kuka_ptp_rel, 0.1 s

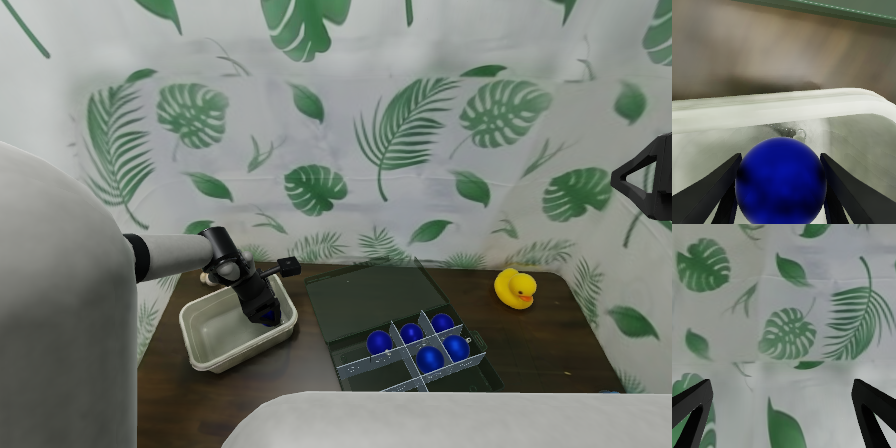R joints 50 71 126 -141 10 -68 -73, 319 -259 516, 79 -2 -61, 2 100 0, 89. L joints -45 39 -75 -68 30 27 -40, 444 204 45, -8 -32 -94, -87 -44 22, 47. Torso joints 720. Base. Camera 62 60 708, 71 0 -71, 1 -100 0

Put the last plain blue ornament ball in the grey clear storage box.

L: PTP_REL {A1 -1.73, A2 1.76, A3 -0.84, A4 -2.38, A5 1.08, A6 0.67, A7 -0.76}
L: GRIP(42.9)
